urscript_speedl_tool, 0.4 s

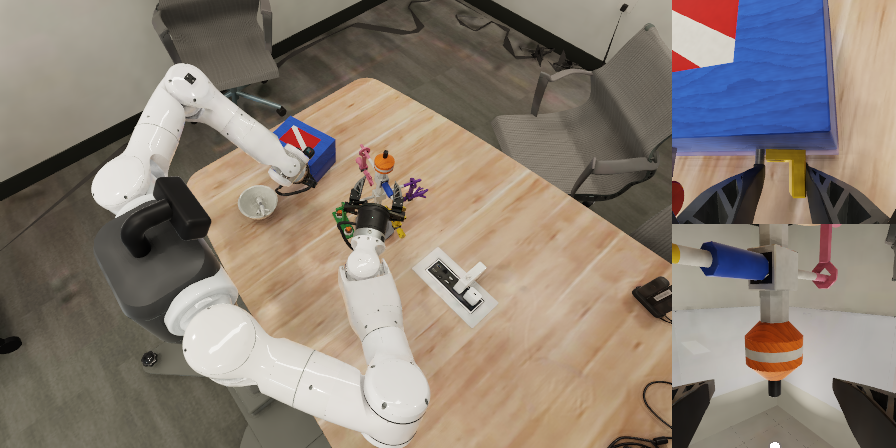R 109 811 607, 21 0 98, -98 0 21, 76. L -121 1071 830, 6 85 53, 79 28 -55, 24. Camera 1146, 0 86 51, 100 0 0

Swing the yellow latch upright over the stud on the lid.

speedl(in_tool([0.000, 0.000, 0.000, 0.00, 0.00, 0.00]), a=5) # right
rq_move(19) # right
speedl(in_tool([0.002, -0.030, -0.001, -0.10, 0.00, -0.03]), a=5) # left
rq_move(182) # left
